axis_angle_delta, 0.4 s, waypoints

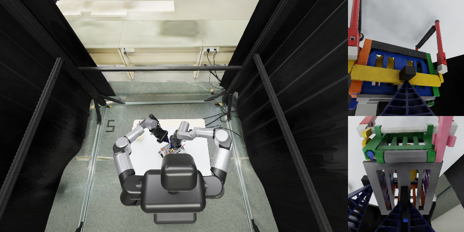R 294 4 253, -15 23 -96, -84 -54 0, 10. L 346 33 219, -32 -48 -81, 84 -54 -1, 0. Camera 40 -1 1440, 42 -1 -91, -2 -100 1

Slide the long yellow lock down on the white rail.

right position: 0.1 0.0 0.1; rotation: 0.99 -0.10 0.11 0.2; gripper: 0.0
left position: 0.7 1.2 2.5; rotation: 0.80 0.02 0.60 0.6
